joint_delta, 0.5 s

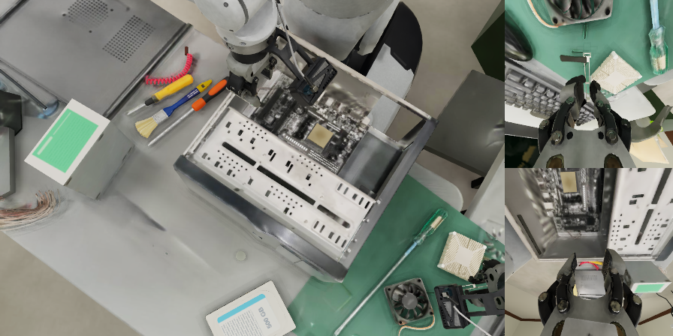R joints 18 -69 -17 -117 4 12 70, 268 3 216, 2 13 -99, 99 -10 0, 49. L joints 43 -18 -24 -76 36 -42 -50, 342 528 54, 0 0 -100, -77 -64 0, 7. Camera 539 153 862, -22 -13 -97, -50 86 0

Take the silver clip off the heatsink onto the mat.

R528663487465480393462501 L457441530604432550465493
